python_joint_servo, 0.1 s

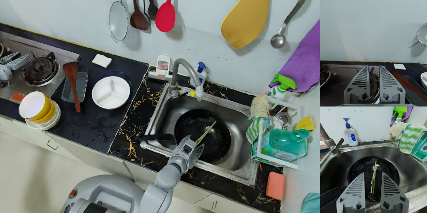R joints -60 4 11 -138 4 -74 -8, 546 -348 186, 76 -21 -61, -27 -96 -1, 63. L joints 58 39 -39 -116 -38 58 -15, 609 540 373, 93 4 -38, 4 -100 0, 39. Camera 184 -309 1157, 44 16 -88, 34 -94 -1
right.servo_j([-1.050, 0.074, 0.189, -2.403, 0.064, -1.299, -0.135])
right.gripper.move(0.063)
left.servo_j([1.006, 0.672, -0.675, -2.023, -0.662, 1.012, -0.253])
left.gripper.move(0.039)

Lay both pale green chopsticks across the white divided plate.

right.servo_j([-0.909, 0.072, 0.212, -2.262, 0.083, -1.358, -0.186])
right.gripper.move(0.059)
left.gripper.move(0.040)
